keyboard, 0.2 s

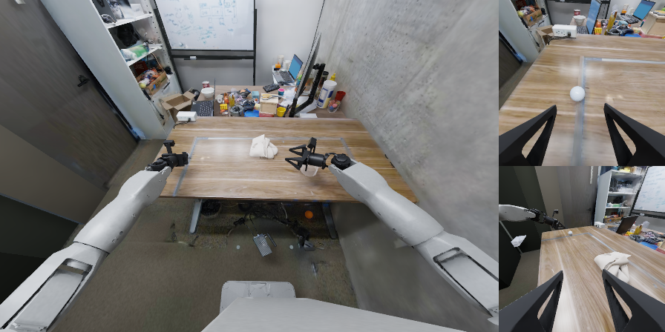R 190 520 485, -89 17 42, 42 0 91, 62. L -389 619 572, -1 51 86, 100 -3 3, 75. Camera 715, 0 78 63, 100 0 0

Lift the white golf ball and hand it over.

R> z2 L> a6 f5 w1 i1 j1 z2
